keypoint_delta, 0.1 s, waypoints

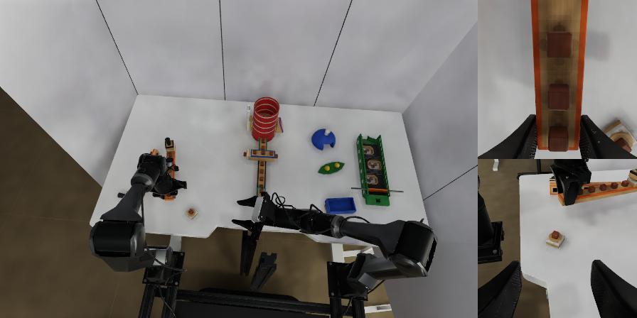R 5 846 290, -89 38 24, 26 -2 97, 54. L -238 928 381, 0 100 -1, 100 0 8, 31. Camera 993, 1 87 49, 100 -1 0

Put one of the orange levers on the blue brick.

R502500501498498491497498501 L563493462466500512538500493
